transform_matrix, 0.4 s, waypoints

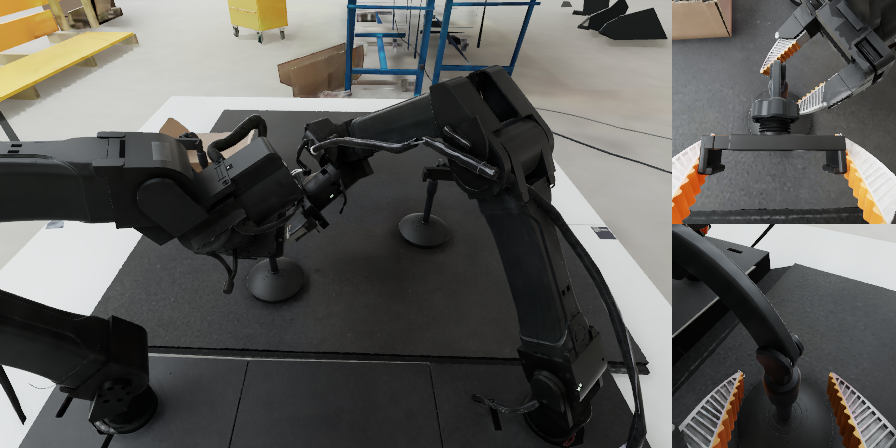R 273 122 131, -40 76 -51, 89 46 -1, 55. L 193 130 200, 71 -2 -70, -3 -100 -1, 73. Camera -207 -4 561, 76 2 -65, 2 -100 0
right matrix: -0.226 0.888 -0.401 0.273 0.457 0.460 0.761 0.122 0.860 -0.011 -0.510 0.131; gripper: 0.055
left matrix: 0.699 -0.033 0.714 0.193 -0.027 -0.999 -0.019 0.130 0.714 -0.006 -0.700 0.200; gripper: 0.073

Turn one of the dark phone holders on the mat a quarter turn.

right matrix: -0.243 0.861 -0.446 0.266 0.447 0.507 0.736 0.128 0.861 -0.021 -0.509 0.127; gripper: 0.010
left matrix: 0.709 -0.036 0.705 0.192 -0.034 -0.999 -0.017 0.131 0.705 -0.012 -0.709 0.198; gripper: 0.058
